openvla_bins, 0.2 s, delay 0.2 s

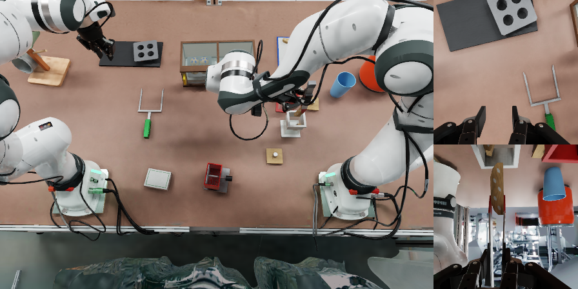R 308 -164 879, 97 12 23, 3 -93 36, 27. L -428 -340 981, 0 35 93, 97 24 -10, 41. Camera 1034, -1 -36 -93

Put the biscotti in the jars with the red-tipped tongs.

128 129 131 128 128 129 72 128 128 128 128 128 128 115
